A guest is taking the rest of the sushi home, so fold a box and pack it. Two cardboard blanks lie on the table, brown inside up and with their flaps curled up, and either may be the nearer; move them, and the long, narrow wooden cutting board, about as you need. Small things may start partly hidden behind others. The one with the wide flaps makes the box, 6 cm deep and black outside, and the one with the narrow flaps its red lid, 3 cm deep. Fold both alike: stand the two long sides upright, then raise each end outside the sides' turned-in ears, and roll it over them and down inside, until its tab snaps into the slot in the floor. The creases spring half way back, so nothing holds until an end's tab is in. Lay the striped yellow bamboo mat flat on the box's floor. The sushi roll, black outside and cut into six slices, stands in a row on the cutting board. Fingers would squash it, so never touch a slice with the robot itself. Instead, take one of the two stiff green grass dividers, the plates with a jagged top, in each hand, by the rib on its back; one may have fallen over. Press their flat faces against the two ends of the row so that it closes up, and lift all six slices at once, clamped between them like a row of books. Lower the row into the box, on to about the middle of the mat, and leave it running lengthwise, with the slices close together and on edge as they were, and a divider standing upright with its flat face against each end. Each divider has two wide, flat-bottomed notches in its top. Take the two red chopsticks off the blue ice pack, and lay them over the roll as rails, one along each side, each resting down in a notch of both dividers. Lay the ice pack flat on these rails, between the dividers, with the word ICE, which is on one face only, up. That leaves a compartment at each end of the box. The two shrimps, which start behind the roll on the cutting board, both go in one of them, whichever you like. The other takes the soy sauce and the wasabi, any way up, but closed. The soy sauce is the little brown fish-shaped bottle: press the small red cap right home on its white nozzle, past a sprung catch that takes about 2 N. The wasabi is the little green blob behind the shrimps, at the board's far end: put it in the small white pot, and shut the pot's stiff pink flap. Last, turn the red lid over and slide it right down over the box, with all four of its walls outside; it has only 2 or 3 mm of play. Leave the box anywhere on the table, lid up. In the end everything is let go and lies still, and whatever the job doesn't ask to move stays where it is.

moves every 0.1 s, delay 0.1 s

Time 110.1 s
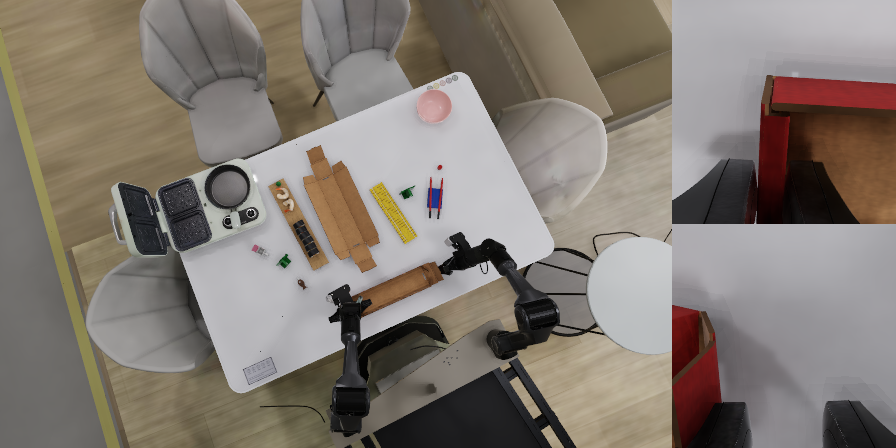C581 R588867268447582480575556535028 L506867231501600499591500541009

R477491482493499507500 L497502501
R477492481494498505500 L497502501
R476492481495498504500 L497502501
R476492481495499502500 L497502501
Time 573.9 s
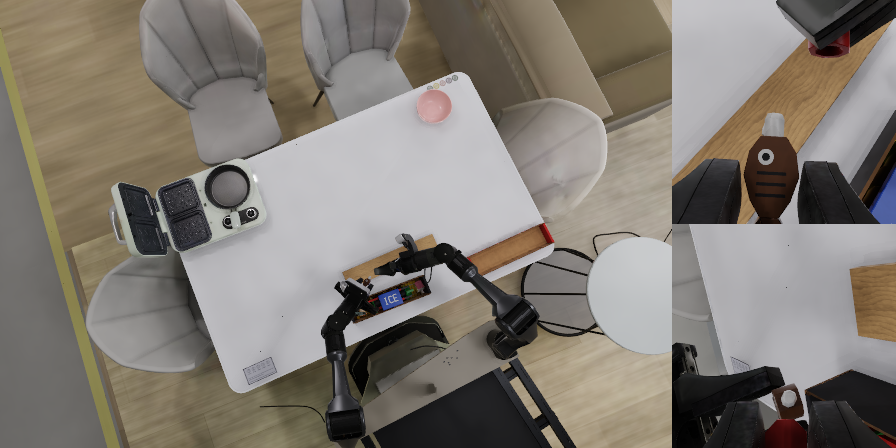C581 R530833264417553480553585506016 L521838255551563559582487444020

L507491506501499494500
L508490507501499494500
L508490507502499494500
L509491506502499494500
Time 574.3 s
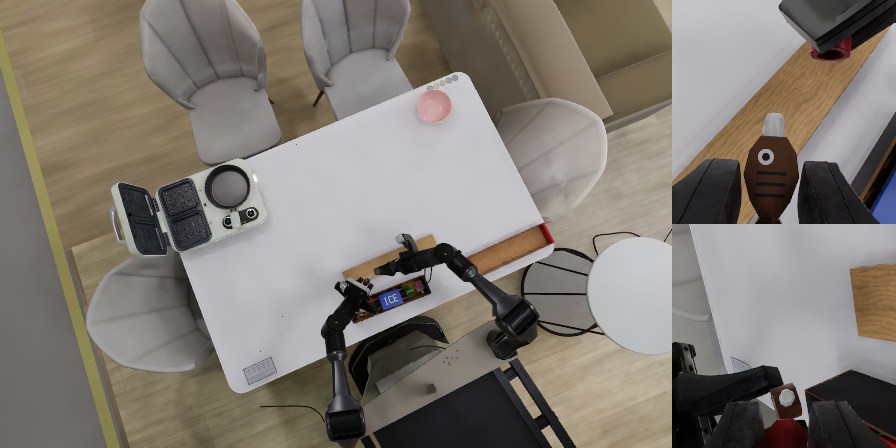C581 R530833264417553480553585506016 L521838255550563559582486444020

L508492506501499494500
L507493505501499494500
L505493505501499494500
L505494504502499494500
L505494504502499494500
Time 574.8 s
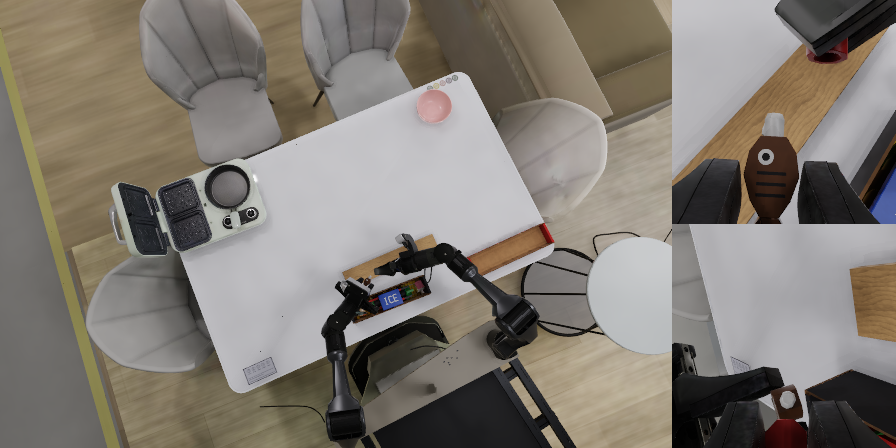C581 R530833264417553480553585506016 L521838255551563559582486444020

L505494504502499494500
L505494504501499494500
L505494504500499494500
L506494504500499494500
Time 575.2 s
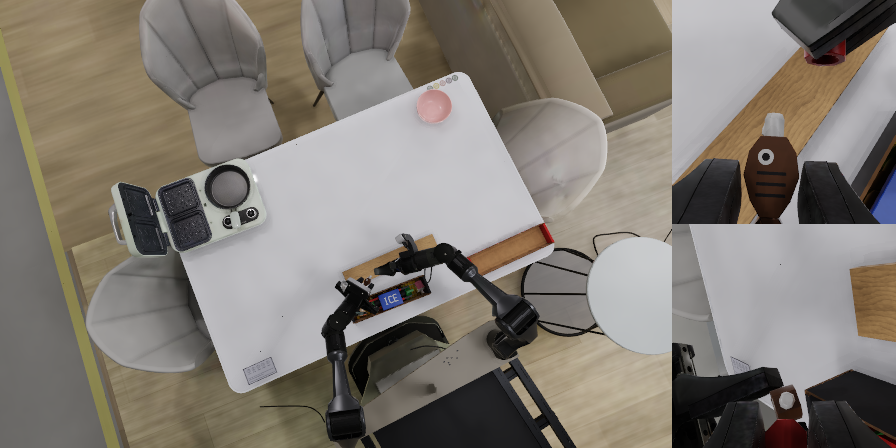C581 R530833264417553480553585506016 L521837255551563559581487443020

L506494504500499494500
L505494504501499494500
L505493504501498494500
L505493504501499494500
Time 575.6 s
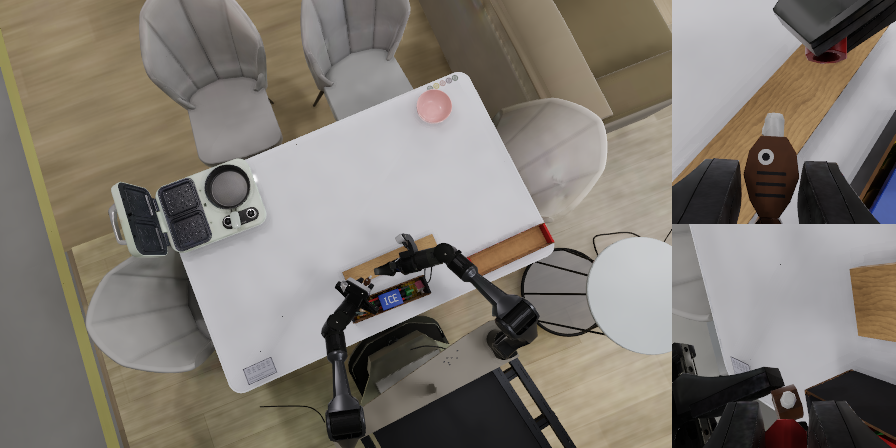C581 R530833264417553480553585506016 L521838255551563559582487444020

L505494504501499494500
L505493504501499494500
L506493504501499494500
L506493504501499494500
L505493504501499494500
L505493504501499494500
L505493504501499494500
L506494504501499494500
L506494504501499494500
L505494504501499495500
L505494504501499495500
L504494503501499495500
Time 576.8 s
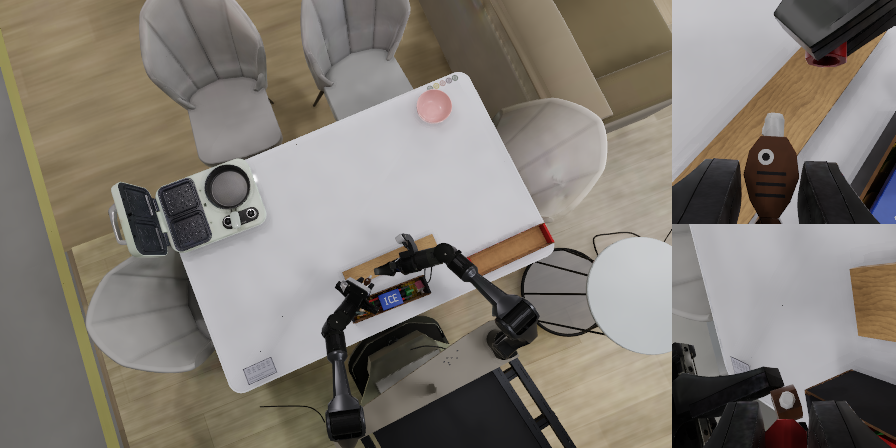C581 R530833264417553480553585506016 L521837255551563559582486444020

L504495503501499495500
L504495503501499495500
L505495503501499495500
L505495503501500496500
L504495503501500496500
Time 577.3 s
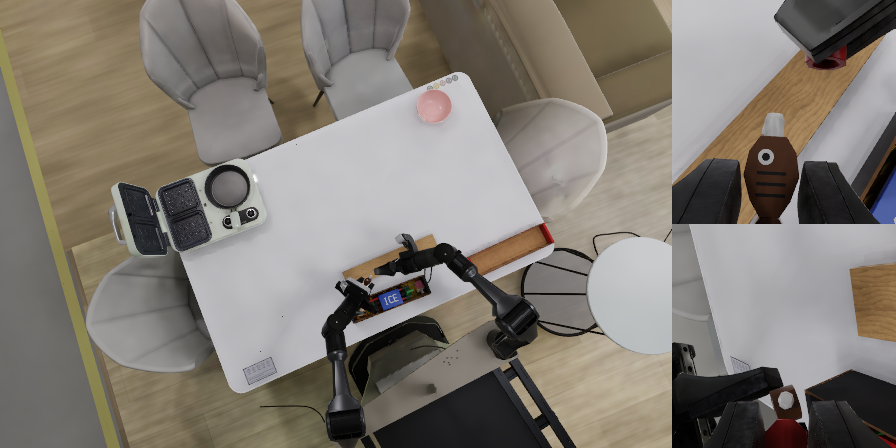C581 R530833264417553480553585506016 L521837255551562559582486444020

L504495503501499496500
L504495503501499496500
L504495503501499496500
L504495503501499496500
L504495503501499496500
L503496502501500496500
L503497502
L502499501
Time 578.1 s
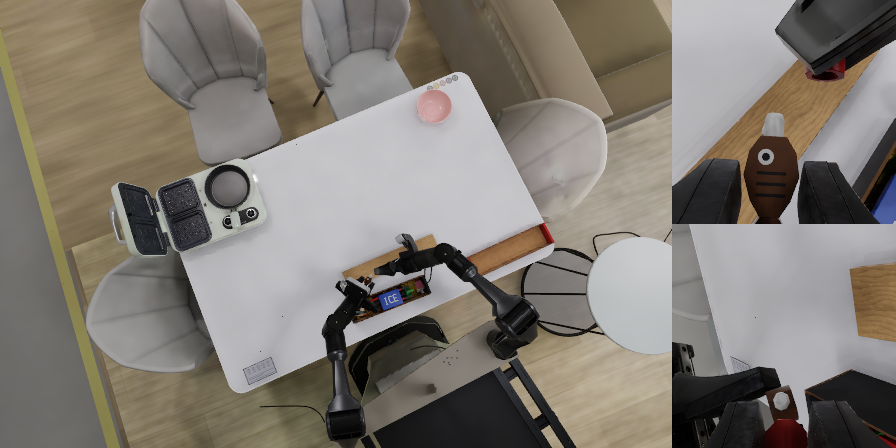C581 R530833264417553480553585506016 L522836256552561560582484445020

hold
hold
L501498500
L501498500
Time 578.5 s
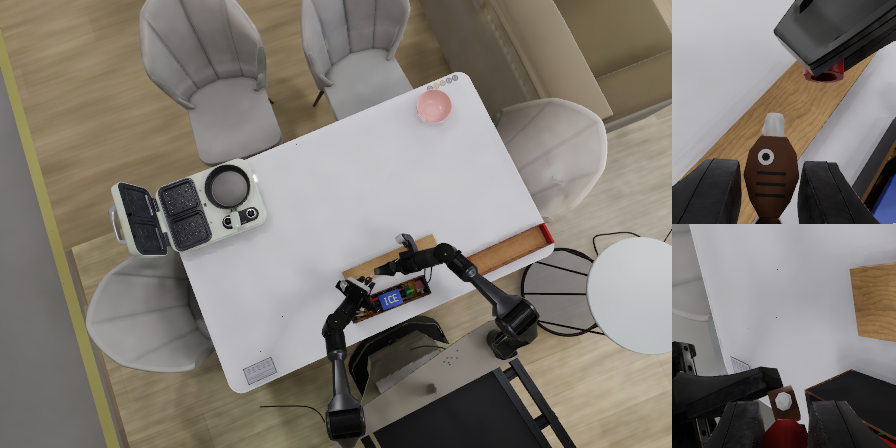C581 R530833264417553480553585506016 L522837256553560560582484445020

L501498500
hold
hold
hold
hold
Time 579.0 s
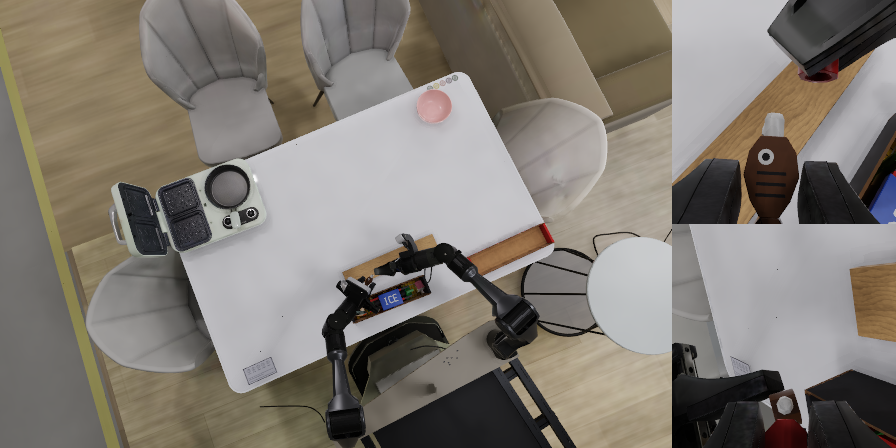C581 R530833264417553480553585506016 L522837256553560560581483444020

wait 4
R497501501
R494502502
R492503502500500501500
R490501503
